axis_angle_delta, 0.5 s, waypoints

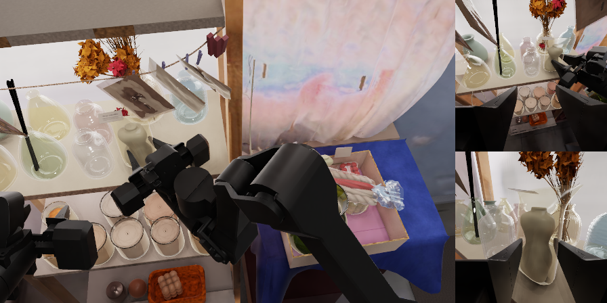R 382 115 59, 84 55 0, 55 -84 1, 38. L 224 230 149, 85 -14 -51, -16 -99 0, 52. Camera -51 -2 649, 57 -5 -82, -12 -99 -2

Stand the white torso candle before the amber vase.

right position: 0.0 0.0 -0.3; rotation: 0.26 0.80 -0.55 0.4; gripper: 1.2
left position: 0.0 0.0 0.0; rotation: -0.95 -0.19 0.24 0.3; gripper: 5.2
